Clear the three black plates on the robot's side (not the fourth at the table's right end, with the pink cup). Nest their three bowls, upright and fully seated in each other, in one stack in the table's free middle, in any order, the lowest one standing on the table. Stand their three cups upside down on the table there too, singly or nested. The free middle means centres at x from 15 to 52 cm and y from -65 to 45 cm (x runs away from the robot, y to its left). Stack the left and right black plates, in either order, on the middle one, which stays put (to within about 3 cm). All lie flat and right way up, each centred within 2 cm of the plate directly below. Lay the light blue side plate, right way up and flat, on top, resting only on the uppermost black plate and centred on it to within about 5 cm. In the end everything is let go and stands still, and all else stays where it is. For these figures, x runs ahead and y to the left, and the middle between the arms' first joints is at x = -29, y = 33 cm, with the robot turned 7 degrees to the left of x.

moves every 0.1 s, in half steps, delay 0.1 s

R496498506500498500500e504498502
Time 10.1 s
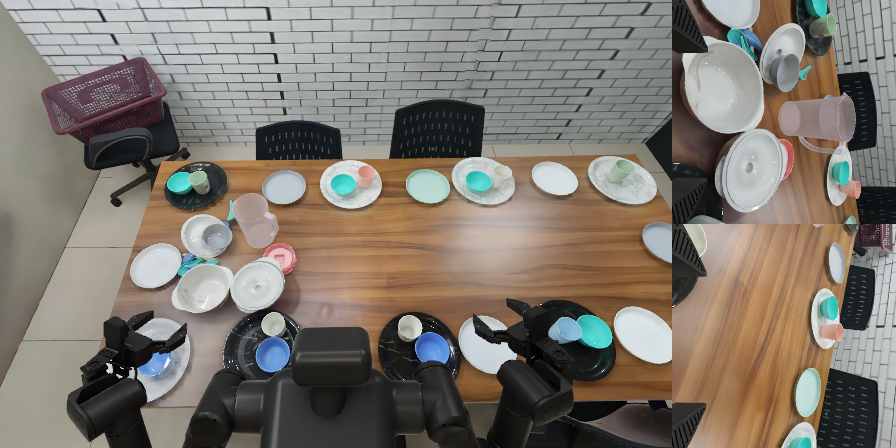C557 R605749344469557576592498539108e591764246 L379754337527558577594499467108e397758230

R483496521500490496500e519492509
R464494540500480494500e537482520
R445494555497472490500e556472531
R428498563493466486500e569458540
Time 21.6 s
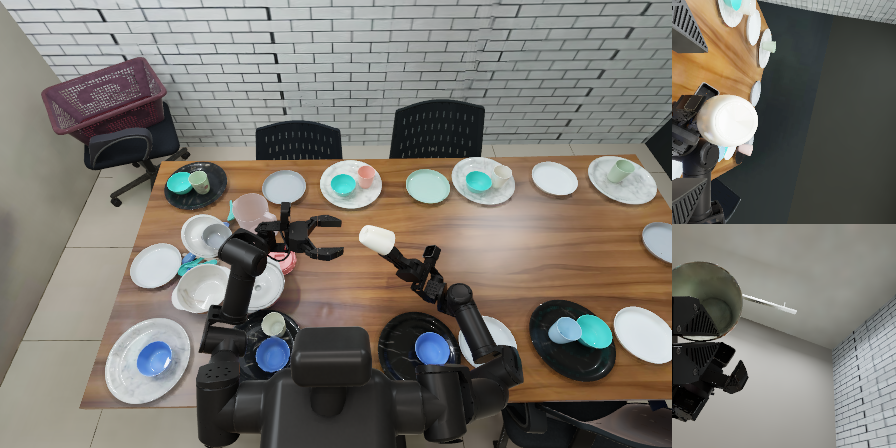C557 R529739389427438530446578531005e602757295 L510726387600507502504478402108e418762320

hold
hold
hold
hold
L510500501500500500480
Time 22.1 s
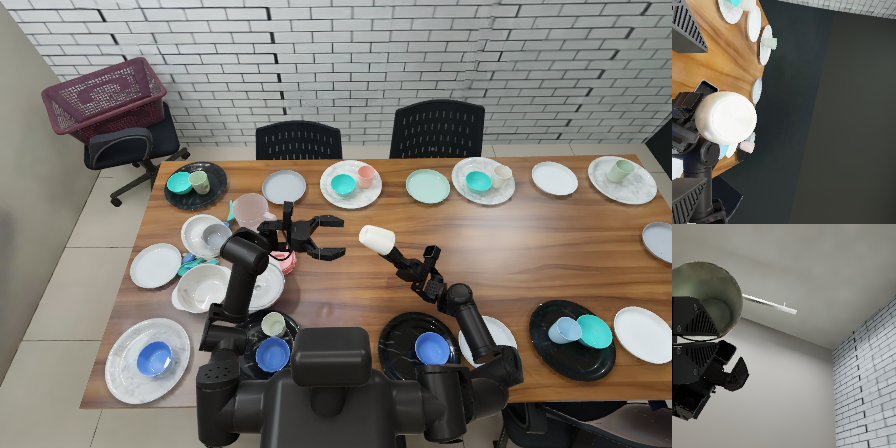C557 R529739389427438530446578531005e602757295 L511726387600507502503479402108e419762321

L518500501500500500480
L524500501500500500483
L524502503500498500492
L524502501e494494504
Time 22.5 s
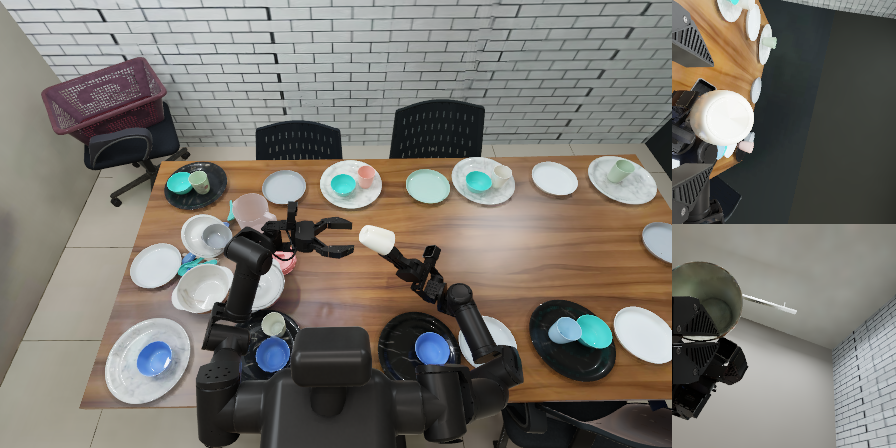C557 R529739389427438530446578531005e602757295 L515726387600506502504478402088e420761322

L522502501e488492507
L520506503
L524504501
L524502501
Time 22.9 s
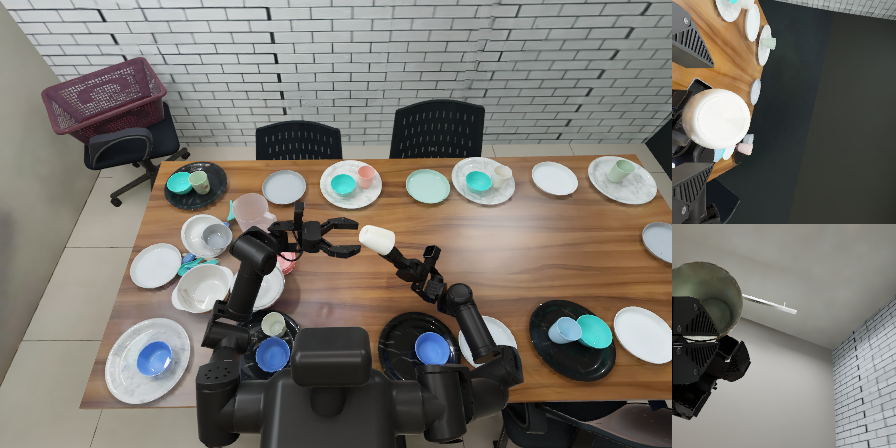C557 R529739389427438530446578531005e602757295 L520726387600506503504478402088e421761322

L522500503
L522500503e494490508
L524502501e491488509
L512506501502500502460
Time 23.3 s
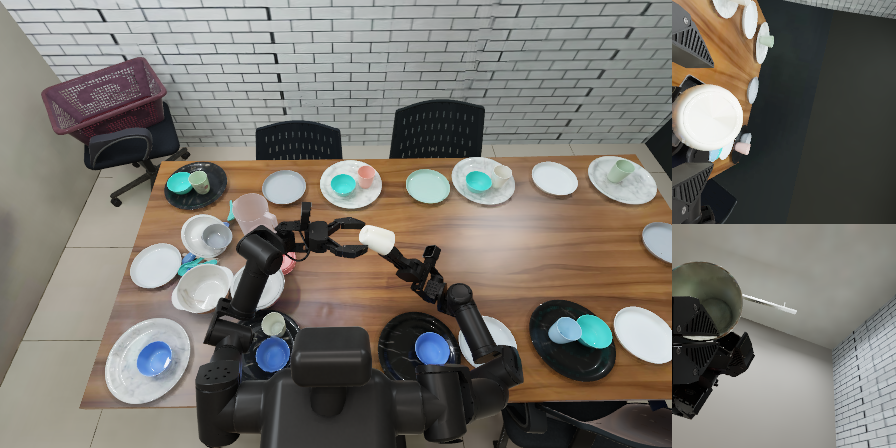C557 R529739389427438530446578531005e602757295 L525726387600506503504478402088e422760323

L504502500500500500460
L498500502500500500464
L498502504500500502480
L498502504500500500479
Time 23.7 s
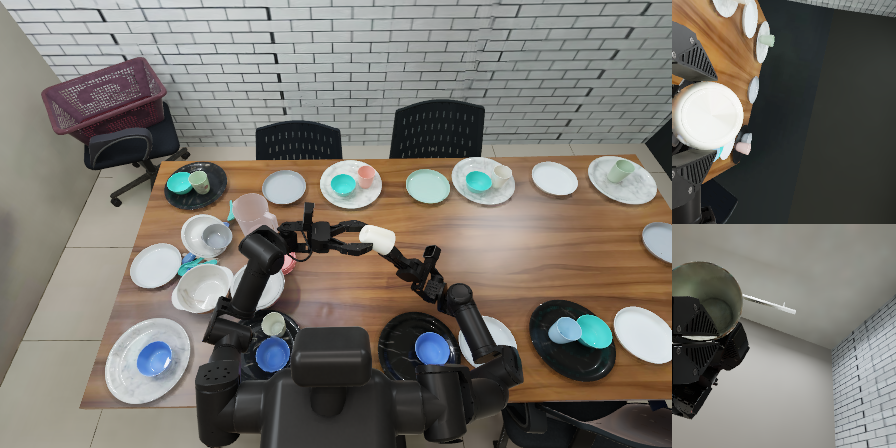C557 R529739390427438530447578532005e602757295 L525726387600506502503479402066e421760324

L498502502500498500479
R500500498500500500523
R500500498500500500523
R500500500500500500519
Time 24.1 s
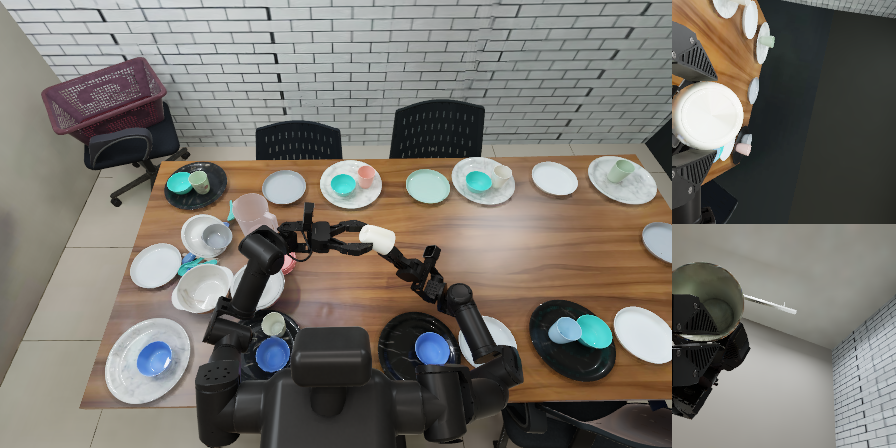C557 R528739389427438530446578531020e602757295 L525727387600506503504479402066e421760324

R502502502500500500507
R502502502
R500500502
hold
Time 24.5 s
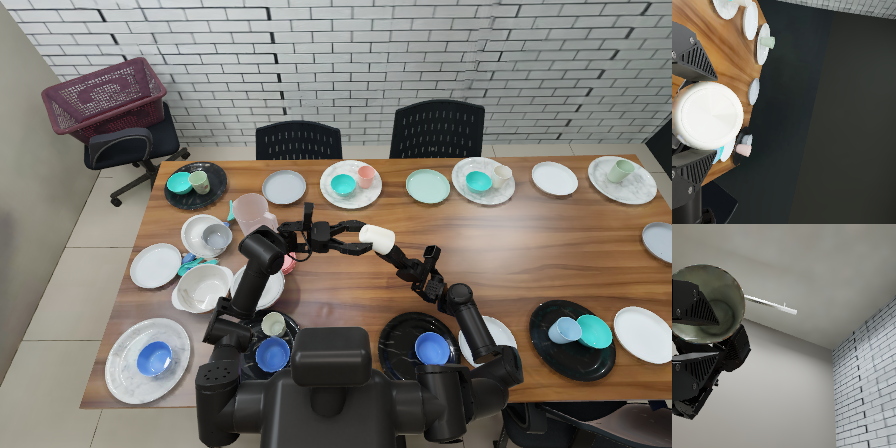C557 R529739389427438530446578531027e602757295 L525727387600506503504479402066e421760324

hold
R508506500 L492494500
R516510499 L484488501
R514510499 L488488501
R512510499 L490486501e480486507
R514510499 L488488499e476484507
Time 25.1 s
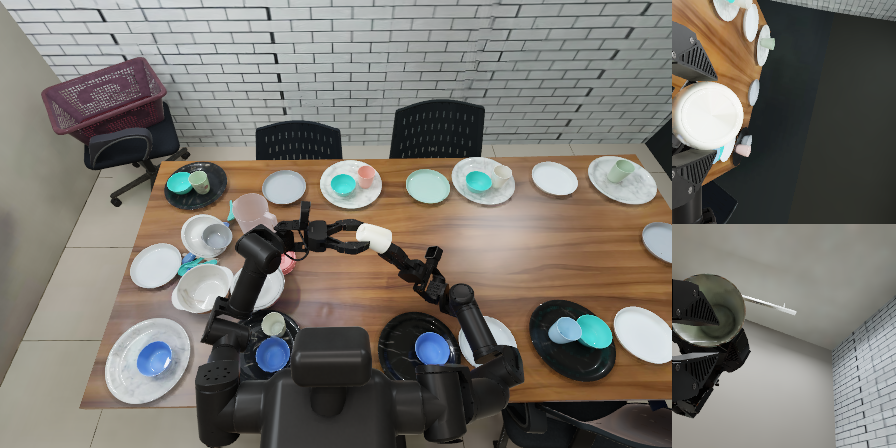C557 R531741389427438530446578532027e602757295 L523725387600506503504478403066e419759324

R514510499 L486492505
R514508499 L490492501
R514510499 L490490501
R512510499 L490488501
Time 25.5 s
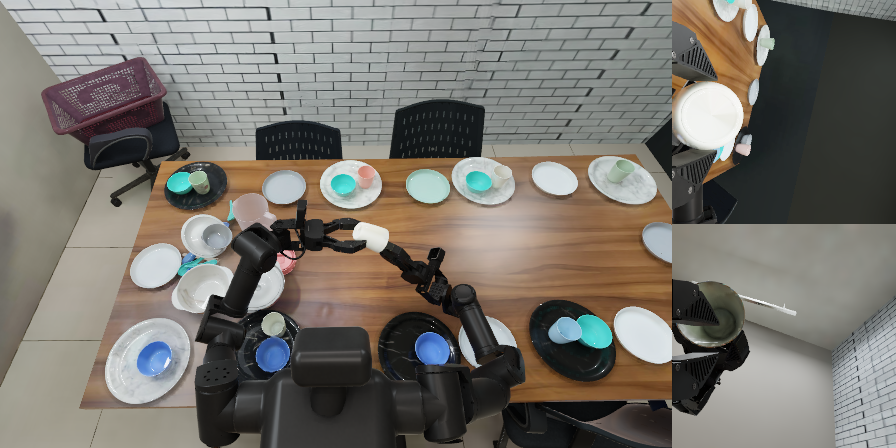C557 R534742389427438530446578532027e603756295 L520724388600506503505478403066e416757324

R510508499 L492488498
R510506499 L496492498
R510506499 L500494498e488490505
R508506500 L500494498e488490505
